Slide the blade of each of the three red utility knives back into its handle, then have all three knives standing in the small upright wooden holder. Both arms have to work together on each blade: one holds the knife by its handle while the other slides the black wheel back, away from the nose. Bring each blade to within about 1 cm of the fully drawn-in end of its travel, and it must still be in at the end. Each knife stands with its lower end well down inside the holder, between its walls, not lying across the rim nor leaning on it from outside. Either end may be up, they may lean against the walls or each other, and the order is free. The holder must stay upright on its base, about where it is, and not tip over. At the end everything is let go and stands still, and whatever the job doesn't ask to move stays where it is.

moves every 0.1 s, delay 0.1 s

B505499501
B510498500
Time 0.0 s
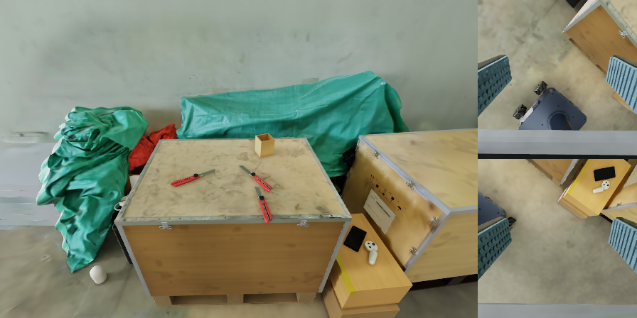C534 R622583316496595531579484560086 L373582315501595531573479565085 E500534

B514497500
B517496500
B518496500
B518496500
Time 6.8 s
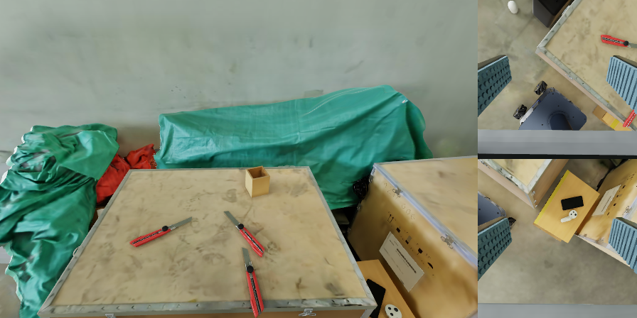C533 R627585309497595531579484559086 L377585311501595531574479564085 E500534

B519495500
B519496500
B519496500
B518496500
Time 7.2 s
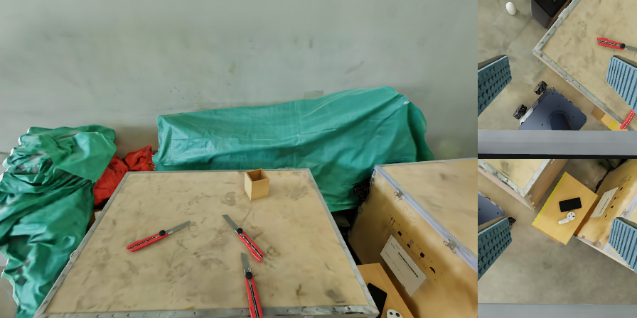C533 R624583314496595531579484559086 L375582314501595531573479564085 E500534

B518496500
B518495500
B518495500
B518495500
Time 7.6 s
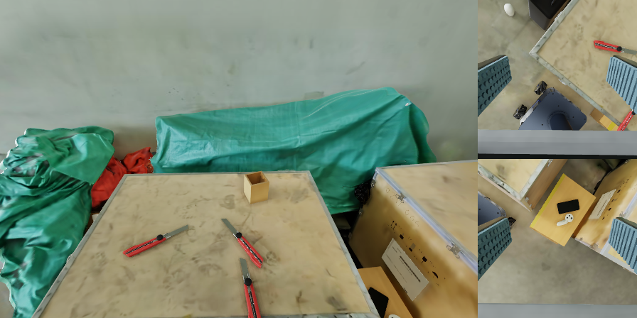C534 R626586311496595531579484559086 L376586311501595531574479564085 E500534

B518496500
B518496500
B518496500
B518496500
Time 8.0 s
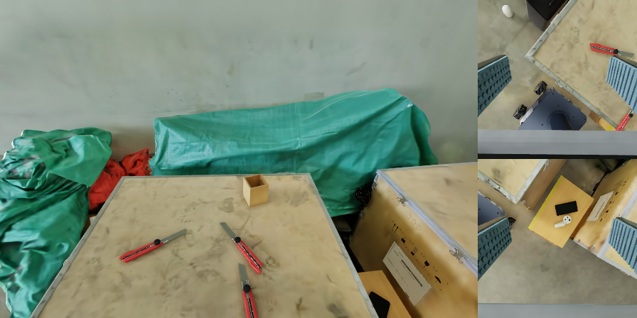C533 R624582315496595531578484560086 L374582314501595531573479565085 E500534

B518495500
B518495500
B518495500
B519496500
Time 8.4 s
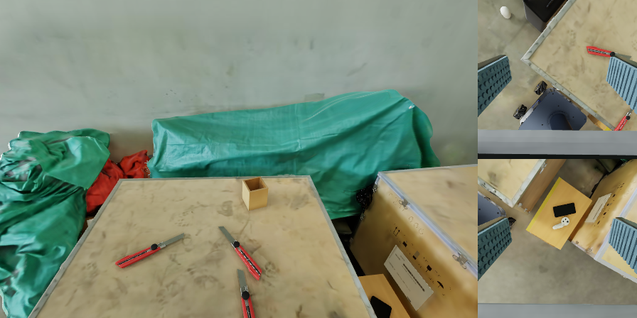C533 R626584315496595531579484559086 L377583316501595531574479564085 E500534

B514497500
B509498500
hold
hold
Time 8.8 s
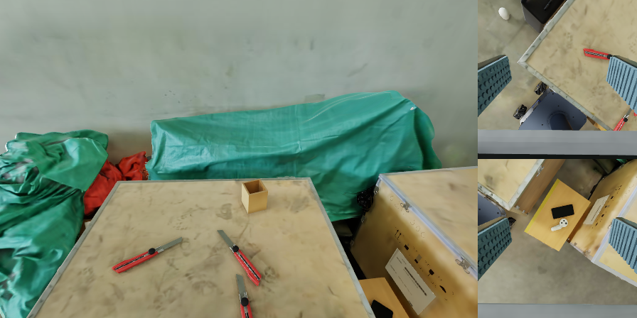C533 R624585314496595531578484560086 L375584313501595531573479565085 E500535

hold
hold
E500595
E500595
E500548
